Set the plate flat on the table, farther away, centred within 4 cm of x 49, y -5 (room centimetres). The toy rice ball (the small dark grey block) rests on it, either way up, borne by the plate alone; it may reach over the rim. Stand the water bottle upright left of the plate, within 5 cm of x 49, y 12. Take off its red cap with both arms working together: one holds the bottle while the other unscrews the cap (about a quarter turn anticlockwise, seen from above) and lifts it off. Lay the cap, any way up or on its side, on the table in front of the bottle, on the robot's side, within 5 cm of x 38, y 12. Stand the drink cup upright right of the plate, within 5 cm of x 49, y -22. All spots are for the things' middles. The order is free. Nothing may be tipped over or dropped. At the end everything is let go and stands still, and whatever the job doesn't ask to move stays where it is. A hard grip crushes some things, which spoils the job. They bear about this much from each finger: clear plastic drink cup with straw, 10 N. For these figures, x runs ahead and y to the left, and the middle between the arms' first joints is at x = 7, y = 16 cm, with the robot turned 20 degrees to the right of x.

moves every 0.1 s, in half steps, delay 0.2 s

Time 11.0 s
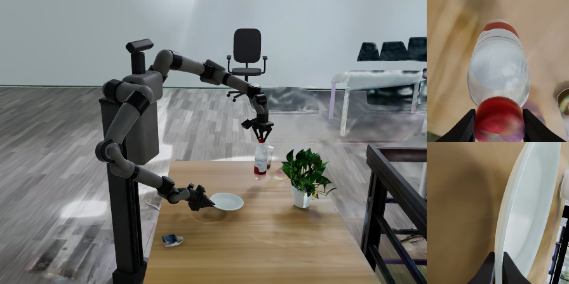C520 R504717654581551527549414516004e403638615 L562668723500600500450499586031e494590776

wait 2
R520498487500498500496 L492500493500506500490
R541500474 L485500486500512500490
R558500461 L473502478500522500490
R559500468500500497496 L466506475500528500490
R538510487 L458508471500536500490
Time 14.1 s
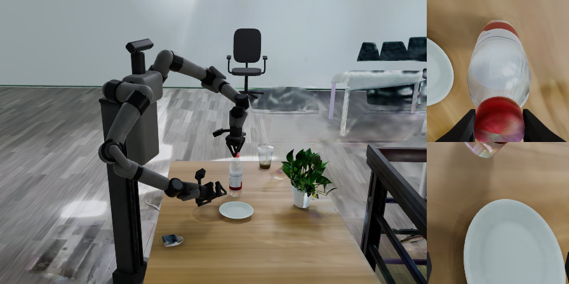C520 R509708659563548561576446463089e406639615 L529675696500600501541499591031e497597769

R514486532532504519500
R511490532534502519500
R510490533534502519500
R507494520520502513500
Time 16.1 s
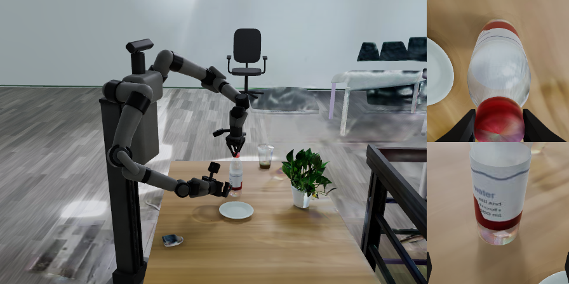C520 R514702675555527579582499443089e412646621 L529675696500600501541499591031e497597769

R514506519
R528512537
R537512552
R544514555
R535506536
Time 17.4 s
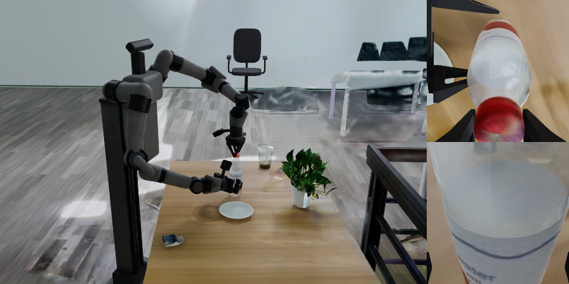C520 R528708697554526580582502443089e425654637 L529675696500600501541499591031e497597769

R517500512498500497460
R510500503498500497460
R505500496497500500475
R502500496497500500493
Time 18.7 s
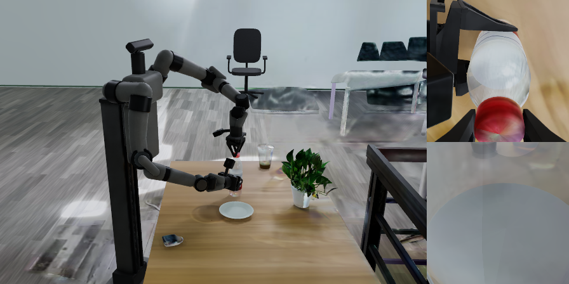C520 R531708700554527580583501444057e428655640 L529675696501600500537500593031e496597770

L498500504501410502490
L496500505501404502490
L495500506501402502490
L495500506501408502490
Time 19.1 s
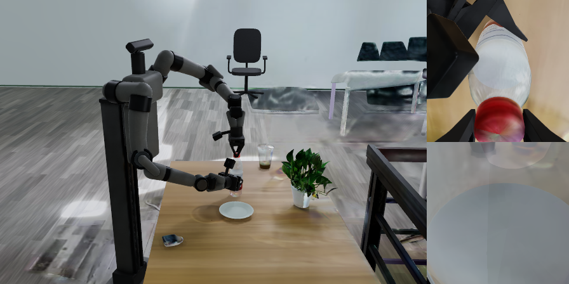C520 R532708700554527579582500443057e428655639 L529675696501600499476501597031e494596774

L494500502500414503490
L494498502500434503490
L494496502501454502490
L492496503502462503490
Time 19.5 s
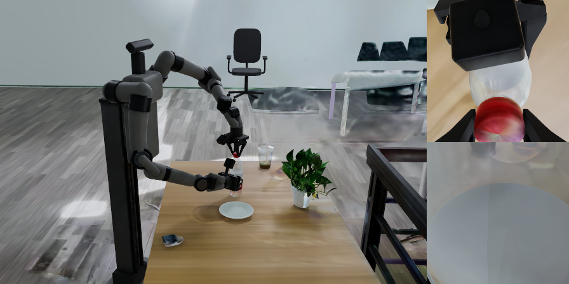C520 R531708700554527580583500444057e428655639 L530675696502600499425502566031e494598774

L492496503501462504490
L493494500500460503490
L493494500500458503490
L493484500500476503490
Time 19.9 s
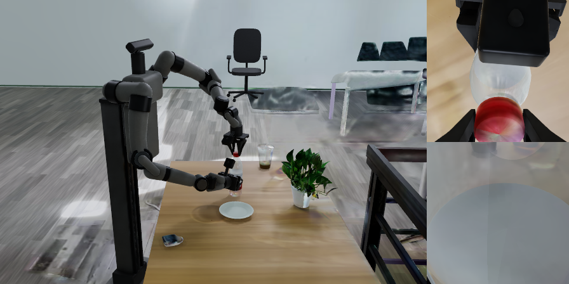C520 R531708700554527580583500444057e428655639 L530674696502600500409502542031e495600772

L493476500500494503490
L494468502
L494468502
L496470501
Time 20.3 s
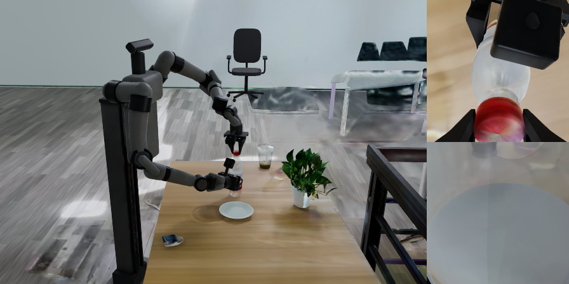C520 R531708700554527580583500444057e428655639 L529672696502600500405502533031e496601770

L498476501
L500478500
L500480500
L500476500
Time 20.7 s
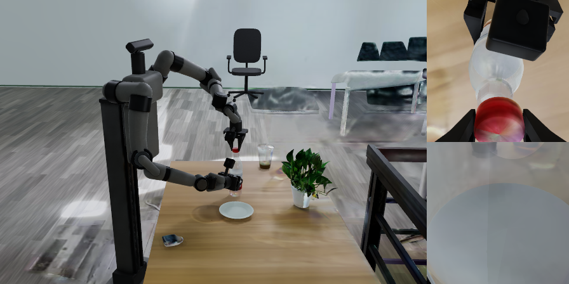C520 R531708700554527580583500444057e428655639 L529669696501600500406501533031e496598771

L500476500
L500476500
L500478500
L499482498
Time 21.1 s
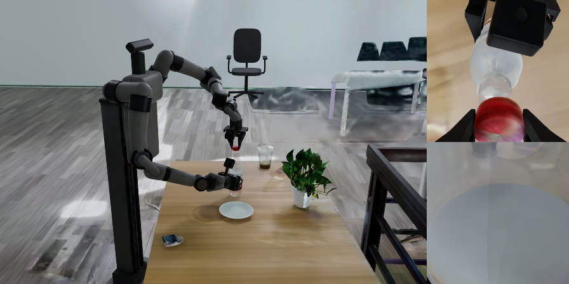C520 R531708700554527580583500444057e428655639 L529667696501600500405501533031e496597771

L500488500
L497490500
L497490500
L497490500
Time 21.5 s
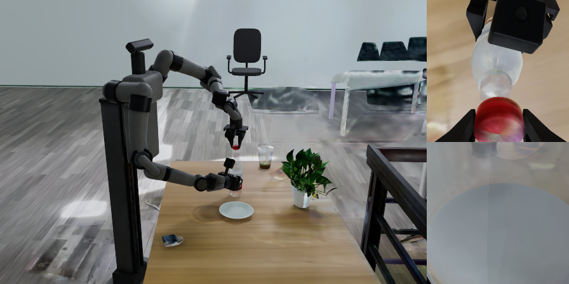C520 R531708700554527580583500444057e428655639 L529666696501600500405501533031e496596771

L500492500
L500494500
hold
hold
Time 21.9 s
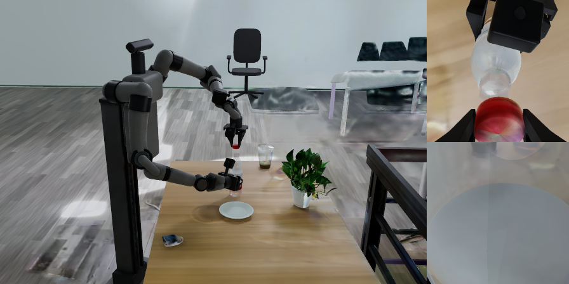C520 R531708700554527580583500444056e428655639 L529665696500600500405500532031e496596771

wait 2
R501500502500500500534
R501500502500500500534
R501498502502500499522
hold
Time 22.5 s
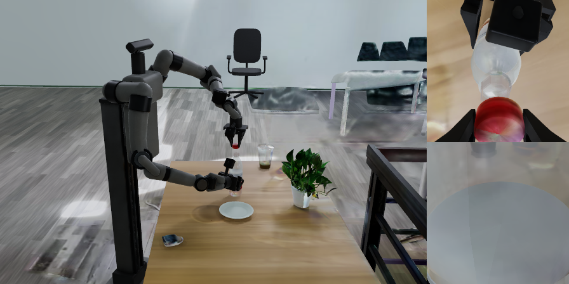C520 R531708700554527580583500444085e428655639 L529665696500600500405500532031e496596771

hold
hold
hold
L475502504
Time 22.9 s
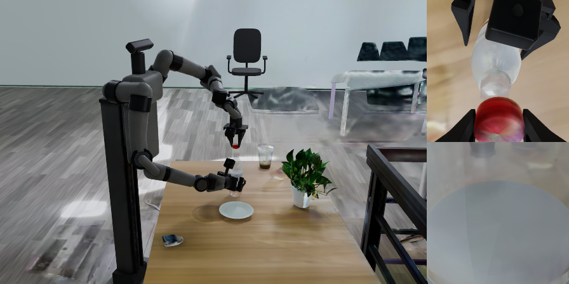C520 R531708700555527579582500443088e428655639 L529665696500600500405500532031e496596771

L452500506500496500490
R489496488 L433504508500496500490
R480492473 L432504509500494500490
R474494462 L433506510
R466496455 L433516510500494500490
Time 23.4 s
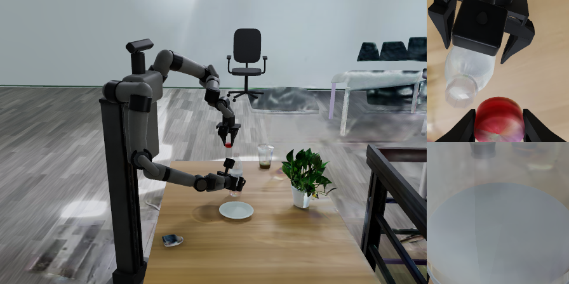C520 R530706698555526580582500443088e426654638 L517663697500600500404500529031e495596773

R463492450 L434524509500492500490
R461490444 L430530507500494500490
R460494440495502506500 L456546501500494497490
R458496441493504510500 L474564495499494498490
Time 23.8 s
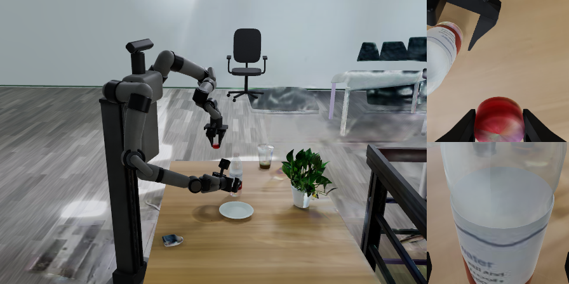C520 R524704689555526579582500443088e420651630 L503667700499600501403499523031e494600774

R460498440491504512500 L483572498499492498490
R460504437488508514500 L491574494499494498490
R463508438485510516500 L497576492500496500490
R462506439484510519500 L503576490499496498490
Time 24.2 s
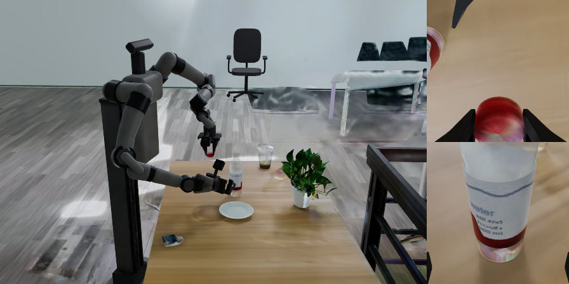C520 R516703678555534576580503441088e413645622 L498680700499600501402499518031e493608772

R476504461490506513500 L501548492
R479502458490506510500 L500550493497498500490
R472502453488510514500 L509562488498496497490
R466504441484510519500 L502580493500494500490e490542483
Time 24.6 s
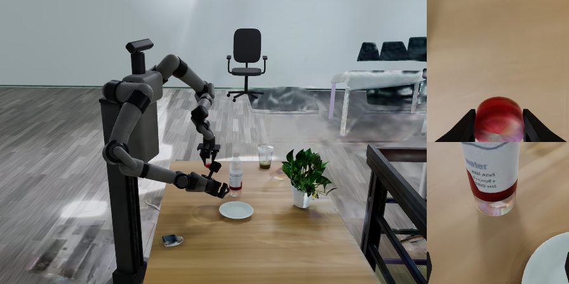C520 R511704670555545571577506437088e408638614 L498692699499600500401499516031e491617770

R480502460490506513500 L497550492e496522488
R480500460488506511500 L498546491499498498490
R471502454486510515500 L503560488498498497490
R464502439483510518500 L501580492499496498490
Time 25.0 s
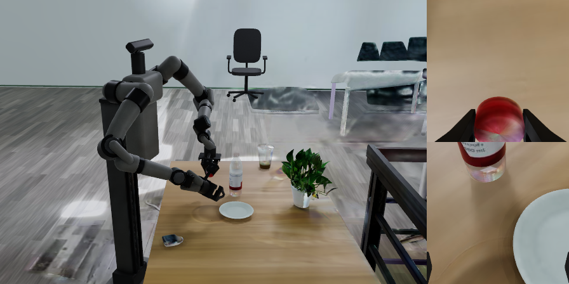C520 R505705662553556564573509432088e406631610 L499703699499600501401499512031e489624768

R479502458488506511500 L498548494
R476502458490508513500 L503536490498498497490
R466502448486512518500 L507542490
R466502441483510518500 L505546494499498498490e495518484
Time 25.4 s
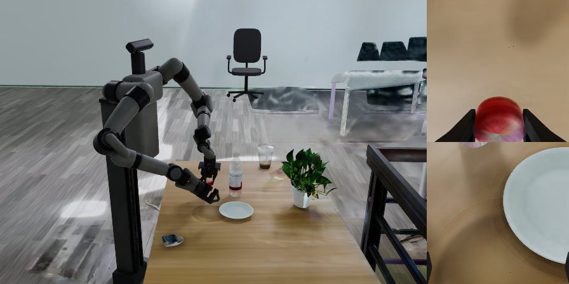C520 R500705653550566557568511427088e404624606 L499714698499600501400499509031e487629766

R467500440483510518500 L499536496
R462500439483510520500 L497526492
R465502444484510519500 L500520493
R468500441483510518500 L499522496
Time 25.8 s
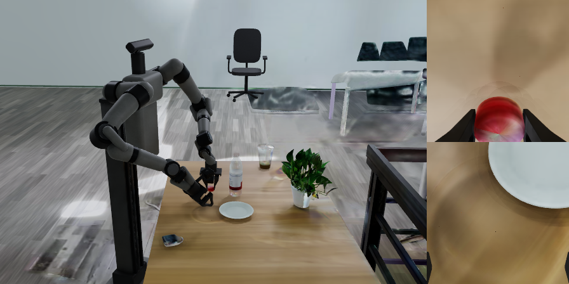C520 R492706642543578545561512421088e402616603 L500721698499600501400499508031e486632764

R463500440484510519500 L502522496
R465500444485510516500 L501520494
R466500441483510518500 L501512494499500496522
R461500442483510520500 L502506496499500496522
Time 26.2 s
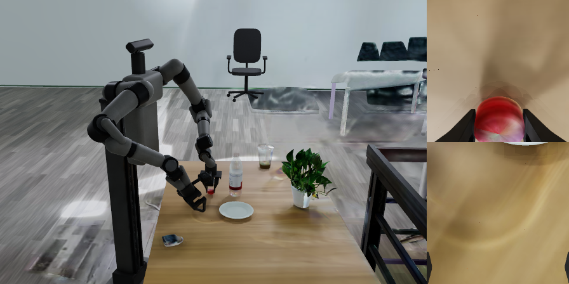C520 R485707630536587534554511416088e402610601 L499725698498600501400498508031e486633763

R466498445485510516500 L502504496498502497516e506494495
R467496442485510516500 L505502496e506490495
R460500437483512520500 L503500498
R467498442483510518500 L503500498
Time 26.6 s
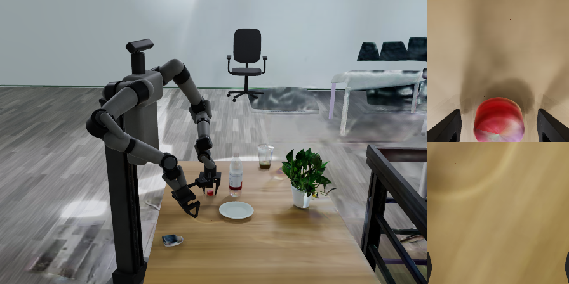C520 R478708621525594524547510412088e402605601 L499726698499600501400499508051e486634763

R466500441483510518500 L502484499
R460500437483512520500 L500468497
R466498441484510519500 L502464499
R467496442485510516500 L501460514
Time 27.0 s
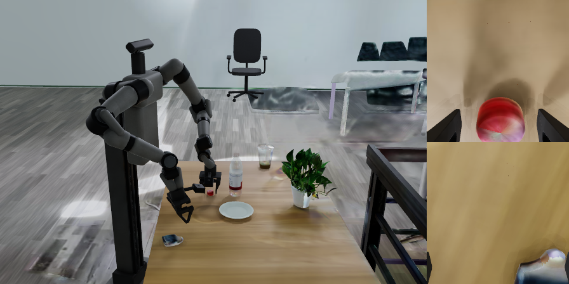C520 R470708610513599512539506408089e402603600 L499723696500600499400500509051e486632764

R464498439483510518500 L496452525
R466500445485510516500 L501456524
R487498470492504509500 L501452532
R506494491 L498446537e510450530
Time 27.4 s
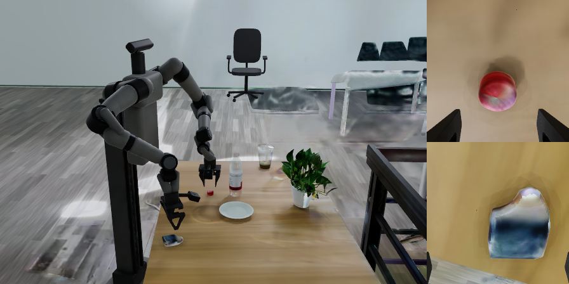C520 R461709599499600502532502405089e402602600 L499714698500600499400500509051e488627768

R509494496 L499448536e512448529
R504496495 L505470524
R502496496 L499476518
R502496496 L494474519
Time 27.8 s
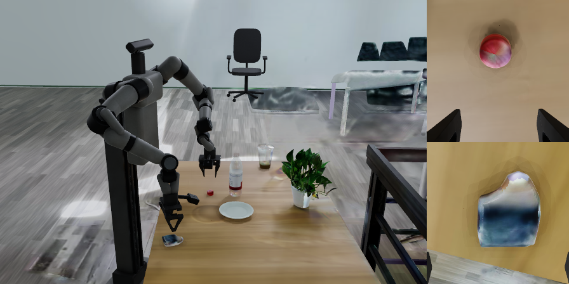C520 R461709598499600501531501405089e403603600 L500704704501600499400501509051e489620773

R503496498 L497474520
R503496498 L502480519
L499482516e506468505
L498488511e510470500
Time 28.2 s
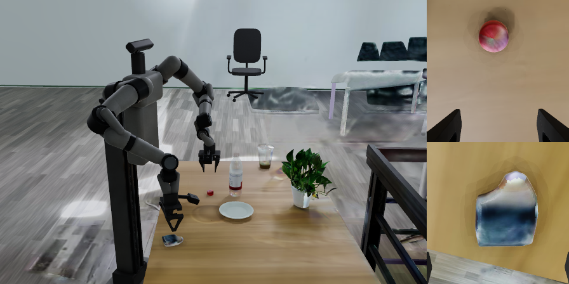C520 R461708598499600500532501405089e403603600 L499700706500600499400500509051e489615775

L503490508
L503492508
L496492508
L495488506
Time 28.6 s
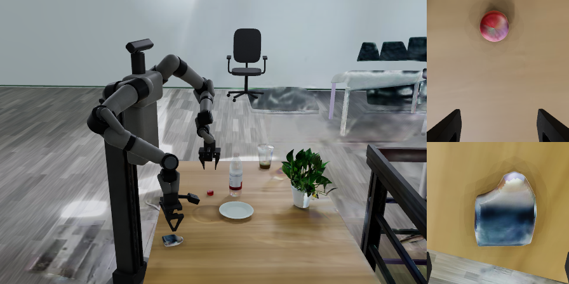C520 R461708598499600500532501405089e403602600 L499698708500600500400500508051e490611776

L497488510e507472500
L498494507e508476497
L505498504
L506500501
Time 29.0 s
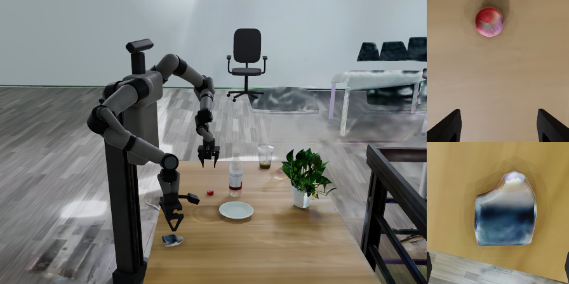C520 R461708598499600500532501405089e403602600 L497696709499600500400499509051e490609777

hold
hold
R501524494500498500493 L511496514496492495500
R501546492500496500493 L515492526491486494500
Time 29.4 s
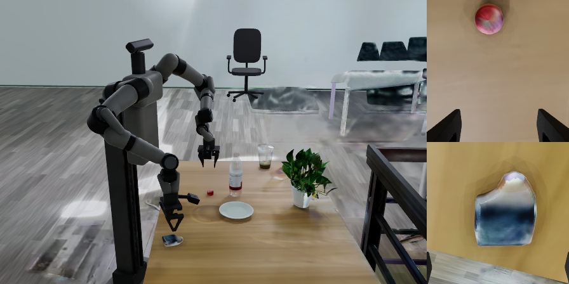C520 R461708598499600500532501405089e403604600 L498696709500600500400500509051e489607779

R499554496500496500500 L522492549486478491500
R496552505 L521492562483474488500
R498546507 L525492574483472488500e452438563
R496542505 L525490574482470489500e452428553
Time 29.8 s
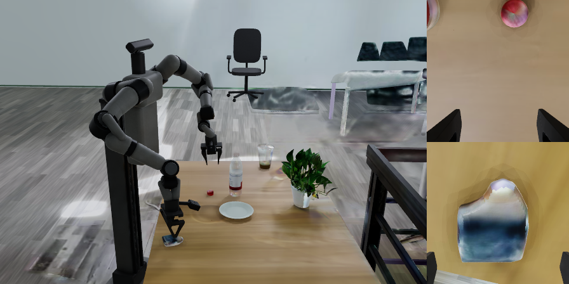C520 R462717595499600499534499406082e404609601 L504693716510599489401509495051e484602787

R496538505 L534488575482470486500
R498536504 L537488570482470483500
R496524505503498500460 L529494568482470486500
R498512507503498500460 L532496569482470486500
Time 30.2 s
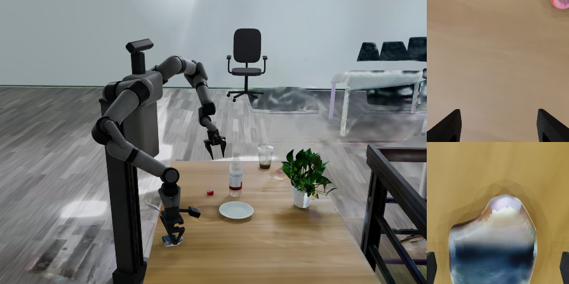C520 R462724595499600499534499406082e405614602 L511691729523595478405517473051e475591796

R497504502500500500476 L537498570481470484539
R497504502500500500493 L537502572482470486539
R497504502500500500493 L534506569482470486524
R497504502500500500493 L536508568482468486506
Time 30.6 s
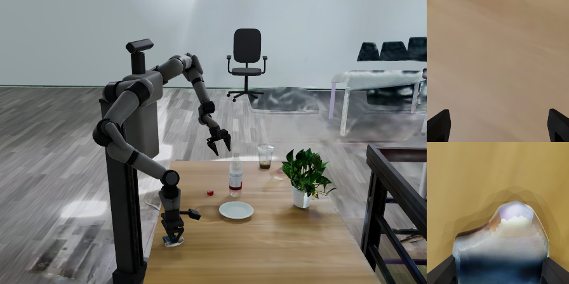C520 R462725596499600500535500406049e406615603 L519689741539587469415521452085e469583800

R497480502 L535510566480470487500
R497456502 L535512564480470487500
R507436502 L538514564480470487500
R517428500 L540516560479470486500
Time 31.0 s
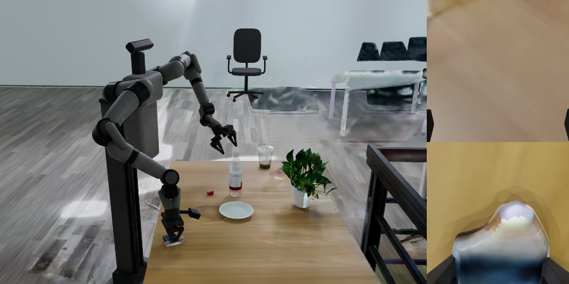C520 R463723597499600501535501406049e405614602 L526690752553578467428521434090e468582801

R519440506 L542518559481470484500
R515454506 L539522556479470486500
R504476499 L538522554478470487500
R500490497 L541520554479472486500
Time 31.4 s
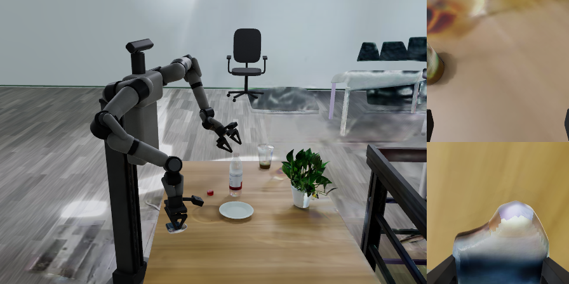C520 R466710599499600500535501406049e405607601 L536693766570564470448517416090e469588801

R496498495 L535520546480474487500
R496498495 L528520537483478490500
R496498495 L520518527485484494500
R496498495 L511510514490492497500
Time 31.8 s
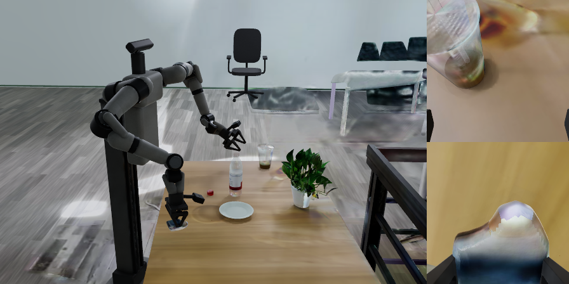C520 R467709599500600500535500406049e405606601 L545695777582553477467510406090e470596801

R498498497 L510508513492492496500
L514508515492490496500
L512510516492492496500
L508506511493494498500
